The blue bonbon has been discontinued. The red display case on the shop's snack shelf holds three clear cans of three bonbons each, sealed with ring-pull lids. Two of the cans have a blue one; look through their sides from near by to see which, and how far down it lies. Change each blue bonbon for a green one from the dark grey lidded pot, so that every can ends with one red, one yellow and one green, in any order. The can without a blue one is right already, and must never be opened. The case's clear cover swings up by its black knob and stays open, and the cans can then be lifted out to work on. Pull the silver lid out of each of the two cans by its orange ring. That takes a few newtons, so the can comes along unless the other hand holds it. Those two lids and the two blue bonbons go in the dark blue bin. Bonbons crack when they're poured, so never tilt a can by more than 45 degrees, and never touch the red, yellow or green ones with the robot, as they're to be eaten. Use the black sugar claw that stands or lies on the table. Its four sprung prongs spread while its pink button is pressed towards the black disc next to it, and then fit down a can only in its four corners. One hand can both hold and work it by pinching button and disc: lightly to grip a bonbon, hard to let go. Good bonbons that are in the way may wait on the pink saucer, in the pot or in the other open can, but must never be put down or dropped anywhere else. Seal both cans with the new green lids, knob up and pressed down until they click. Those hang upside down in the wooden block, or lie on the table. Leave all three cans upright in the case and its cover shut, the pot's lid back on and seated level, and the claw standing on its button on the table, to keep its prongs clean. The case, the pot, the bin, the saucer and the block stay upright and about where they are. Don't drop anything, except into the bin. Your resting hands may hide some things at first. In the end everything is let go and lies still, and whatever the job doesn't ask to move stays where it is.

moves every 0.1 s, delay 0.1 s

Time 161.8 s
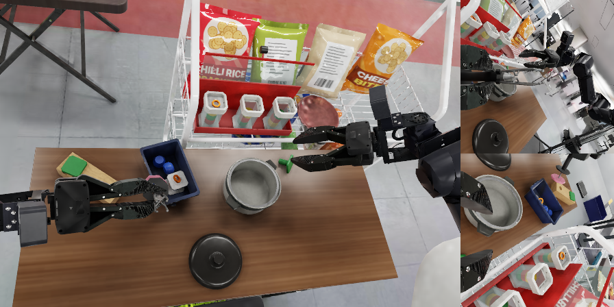C559 R576653337424564513528515595056e657613252 L505643300595517525514548414013e433594219

R532522499506507501500 L478514478483493496490
R532523498506507501500 L478513478483493496490
R532523499506507502500 L478512478483493495490
R528525500506507502500 L478513478483493495490
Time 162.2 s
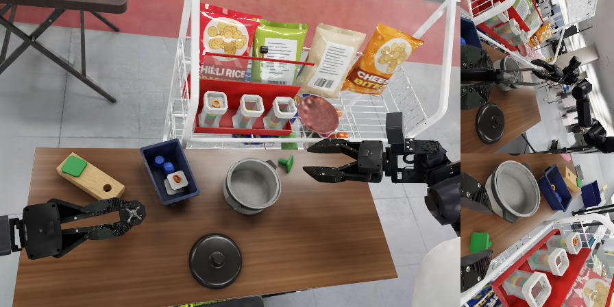C559 R588661337425561526537506593056e660615239 L496647293593517531526526407013e429588212

R524526501506507501500 L478513478484493496490
R513517500503504501500 L487509485490496497490
R500513502 L492512489493497498490
R491510506501501500500 L493515492494497498490
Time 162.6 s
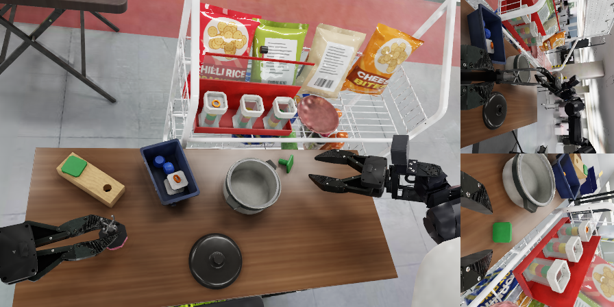C559 R596669338426558535543501590056e659617231 L488651287592518535535508407013e428584208

R488510506 L493517491494498499490
R492506503 L497511494496499499490
R497502502 L499509497
L500510498
